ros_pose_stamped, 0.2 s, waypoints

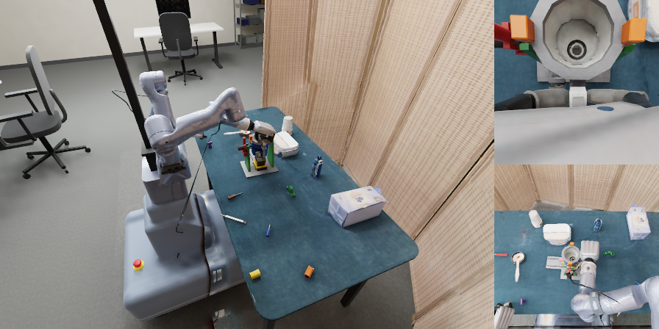R 442 -45 205, 2 28 -96, 100 -3 2, 15, tips -6 111 104, -24 129 132, -28 82 82, -48 88 81, -64 89 70. L 175 385 35, 34 62 -71, 88 -48 1, 35, tips -16 104 110, -2 134 136, 8 89 66, 27 85 67, 45 85 61. Camera 66 -923 873, 24 73 -65, 95 -32 -1
right_pose: {position: {x: 0.4421, y: -0.0446, z: 0.2049}, orientation: {x: -0.711, y: -0.689, z: -0.106, w: 0.092}}
right_gripper: {position: 0.0152}
right_thumb: {thumb_x: -0.0061, thumb_y: 0.1111, thumb_z: 0.1039}
right_index: {index_x: -0.0241, index_y: 0.1292, index_z: 0.1324}
right_middle: {middle_x: -0.0280, middle_y: 0.0819, middle_z: 0.0820}
right_ring: {ring_x: -0.0479, ring_y: 0.0876, ring_z: 0.0810}
right_little: {little_x: -0.0642, little_y: 0.0894, little_z: 0.0699}
left_pose: {position: {x: 0.1755, y: 0.3849, z: 0.0349}, orientation: {x: -0.793, y: -0.473, z: -0.331, w: 0.194}}
left_gripper: {position: 0.0352}
left_thumb: {thumb_x: -0.0165, thumb_y: 0.1043, thumb_z: 0.1103}
left_index: {index_x: -0.0021, index_y: 0.1339, index_z: 0.1355}
left_middle: {middle_x: 0.0082, middle_y: 0.0887, middle_z: 0.0663}
left_ring: {ring_x: 0.0272, ring_y: 0.0855, ring_z: 0.0672}
left_little: {little_x: 0.0450, little_y: 0.0847, little_z: 0.0608}

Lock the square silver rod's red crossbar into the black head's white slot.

right_pose: {position: {x: 0.4422, y: -0.0447, z: 0.2012}, orientation: {x: -0.711, y: -0.689, z: -0.107, w: 0.091}}
right_gripper: {position: 0.0224}
right_thumb: {thumb_x: -0.0062, thumb_y: 0.1108, thumb_z: 0.1044}
right_index: {index_x: -0.0241, index_y: 0.1290, index_z: 0.1323}
left_pose: {position: {x: 0.1755, y: 0.3849, z: 0.0348}, orientation: {x: -0.793, y: -0.473, z: -0.332, w: 0.194}}
left_gripper: {position: 0.0425}
left_thumb: {thumb_x: -0.0165, thumb_y: 0.1045, thumb_z: 0.1100}
left_index: {index_x: -0.0021, index_y: 0.1331, index_z: 0.1354}
left_ring: {ring_x: 0.0272, ring_y: 0.0854, ring_z: 0.0673}
